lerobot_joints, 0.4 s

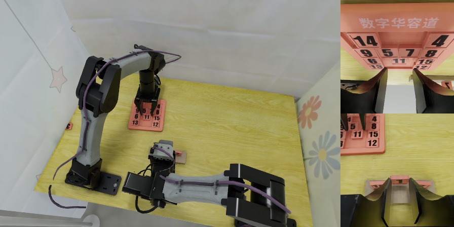R joints 90 115 70 -28 74 72, 153 69 70, 96 8 -26, 9 -100 3, 29. L joints -16 127 98 -75 6 -22, 310 193 35, -27 -3 -96, 12 -99 -1, 41. Camera -86 -3 781, 48 11 -87, 23 -97 0
{"right_j1.pos": 90.3, "right_j2.pos": 115.2, "right_j3.pos": 69.5, "right_j4.pos": -28.4, "right_j5.pos": 74.1, "right_j6.pos": 71.9, "right_grip.pos": 33, "left_j1.pos": -15.6, "left_j2.pos": 127.0, "left_j3.pos": 98.1, "left_j4.pos": -75.5, "left_j5.pos": 5.6, "left_j6.pos": -21.7, "left_grip.pos": 47}

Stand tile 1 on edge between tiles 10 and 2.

{"right_j1.pos": 90.4, "right_j2.pos": 115.4, "right_j3.pos": 69.3, "right_j4.pos": -28.3, "right_j5.pos": 73.8, "right_j6.pos": 72.7, "right_grip.pos": 21, "left_j1.pos": -15.6, "left_j2.pos": 127.0, "left_j3.pos": 98.1, "left_j4.pos": -75.5, "left_j5.pos": 5.6, "left_j6.pos": -21.7, "left_grip.pos": 46}
